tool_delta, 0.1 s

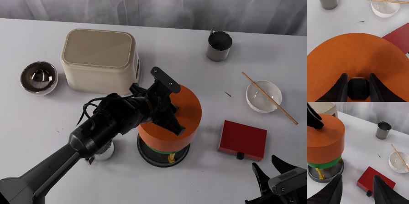R 230 646 167, -27 52 81, 93 -6 36, 36. L 41 727 341, 49 76 43, 68 -2 -73, 24. Camera 981, 0 90 44, 100 0 0

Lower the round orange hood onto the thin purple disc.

R500500500500500500501 L504499504500500500476
